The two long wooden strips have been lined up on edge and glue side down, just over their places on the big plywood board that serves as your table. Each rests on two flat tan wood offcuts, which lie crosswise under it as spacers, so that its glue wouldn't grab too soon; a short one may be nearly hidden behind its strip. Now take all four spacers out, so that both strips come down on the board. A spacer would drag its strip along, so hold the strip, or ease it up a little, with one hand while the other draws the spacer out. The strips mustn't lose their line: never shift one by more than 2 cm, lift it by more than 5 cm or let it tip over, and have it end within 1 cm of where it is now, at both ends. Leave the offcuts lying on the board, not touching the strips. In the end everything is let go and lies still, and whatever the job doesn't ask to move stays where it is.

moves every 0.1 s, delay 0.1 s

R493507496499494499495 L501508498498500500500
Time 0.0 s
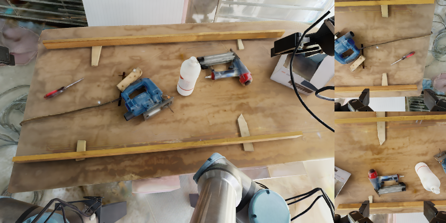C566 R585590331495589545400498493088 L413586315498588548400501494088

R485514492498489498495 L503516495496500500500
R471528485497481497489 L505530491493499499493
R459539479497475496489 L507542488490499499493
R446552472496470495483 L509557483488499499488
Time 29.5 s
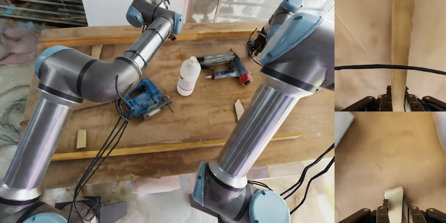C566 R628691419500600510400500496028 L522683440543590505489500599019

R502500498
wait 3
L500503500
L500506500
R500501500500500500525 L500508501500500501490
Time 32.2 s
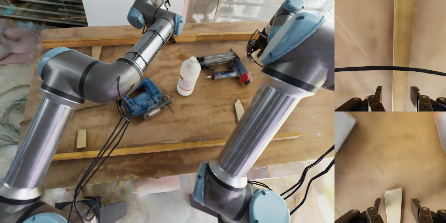C566 R629690418500600509400500496053 L522685440542591504489501599050

R487419503501489500500 L483426497499490501500
R474410505501483500500 L469422493498485502500
R450421510501477500500 L447435488497478503508
R429434514501472501500 L428451483496474504508
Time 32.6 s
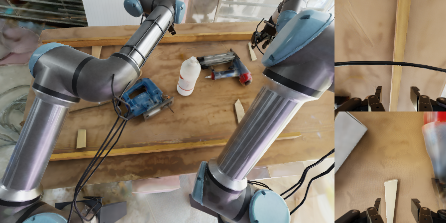C566 R625671419498600510401500487053 L518667439540591506480502598050

R412455517501467501500 L415468480495469505513
R400471518501463501500 L407481477494466505513
R394483519501460501500 L403489476493463506514
R391489519502457501500 L401494475493461506511
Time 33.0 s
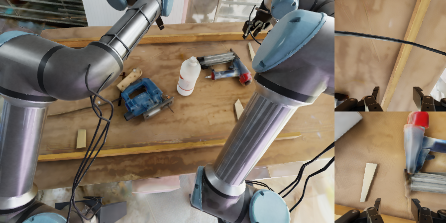C566 R607662422495599509407499464053 L501660435535593511459505591060

R389493520502455501500 L400497475493459506513
R389497520501454501500 L400498475492458507510
R389498520501453501500 L400498474492457507507
R388499520501453501500 L400498474492457507500
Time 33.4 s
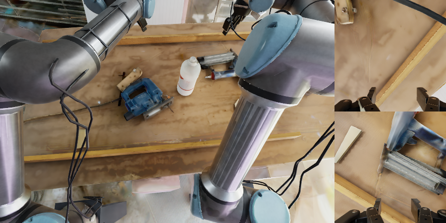C566 R578660427491599507429499429053 L474659428524596515428507569072

R388499519501453501500 L400499474492457507500
R388499519501454501500 L400500474493458507500
R388501519501456501500 L402506475493460506500
R389502519501458502500 L403513475493461506500
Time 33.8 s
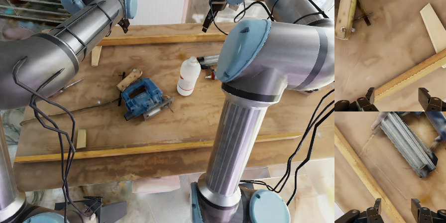C566 R555660432488599504457499410053 L453659423514598516410506543074

R395510518501461502500 L413524478494464506500
R401517516501464501500 L423533480494467505500
R416526513501468501500 L438539484495471505500
R429533511501471501500 L451542487495474504500
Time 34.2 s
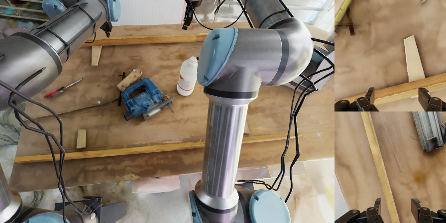C566 R530662436486599501489499401053 L432664418505599513401503514074

R447533508501479501500 L465540491497481503500
R461532506501486500500 L474537493498487502500
R475523504500492500500 L483526496499493501500
R484515503500496500500 L490517497499496501500
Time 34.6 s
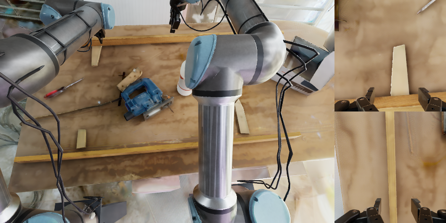C566 R515671438485599498509500400053 L422674415500599510400500496074

R491508502 L494510498
R495503501 L497505499
R497501500 L498503500
L498502500
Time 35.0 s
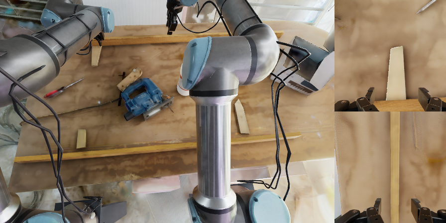C566 R513673439485599498511499401053 L421676415499600510400500494074

L499502500
hold
hold
hold
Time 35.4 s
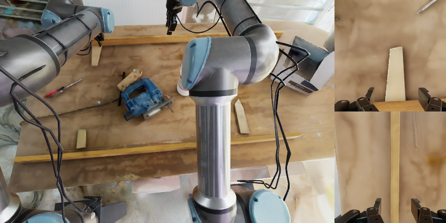C566 R513673439485599498511499401053 L421677414499600509400499494074

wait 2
R500506501 L499503501
R500512501 L499507501
R500521501 L498513501
R500530500 L498519501
R500534500 L498524501
